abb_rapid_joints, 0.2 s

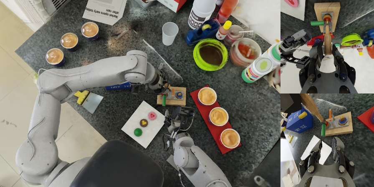R joints -11 -41 -14 -115 16 25 -3, 432 -14 80, 58 64 -51, 47 -77 -43, 33. L joints 17 -55 -30 -92 -162 11 72, 498 65 163, 24 -45 -86, 87 50 -2, 26. Camera 182 -13 1174, 22 15 -97, 56 -83 0
T_ROB_R: MoveAbsJ [-10.7,-40.5,-14.1,-115.2,15.8,25.2,-3.0], vmax, fine, tool0;
T_ROB_R: g_MoveTo 33.0;
T_ROB_L: MoveAbsJ [17.4,-55.3,-30.5,-92.4,-162.1,11.3,72.0], vmax, fine, tool0;
T_ROB_L: g_MoveTo 25.6;

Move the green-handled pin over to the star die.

T_ROB_R: MoveAbsJ [-11.3,-41.9,-13.3,-115.0,17.2,26.4,-3.5], vmax, fine, tool0;
T_ROB_R: g_MoveTo 34.3;
T_ROB_L: MoveAbsJ [17.2,-55.4,-30.6,-92.4,-162.2,11.3,71.9], vmax, fine, tool0;
T_ROB_L: g_MoveTo 0.0;
